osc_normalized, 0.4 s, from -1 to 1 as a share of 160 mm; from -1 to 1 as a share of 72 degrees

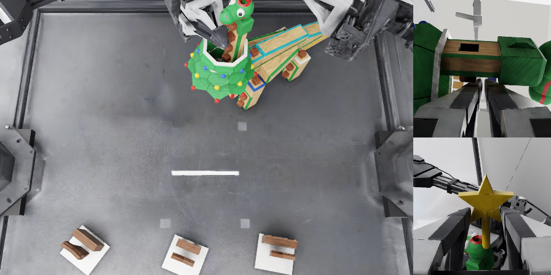R 175 -119 423, 41 91 11, 91 -40 -11, 26. L 157 -27 293, -84 -55 -1, 6 -10 99, 2. Camera -156 -1 806, 29 0 -96, 0 -100 0

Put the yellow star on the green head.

[0.000, 0.000, 0.000, 0.000, 0.000, 0.000, 1.00, 0.037, -0.049, 0.008, 0.030, 0.019, 0.000, 0.96]
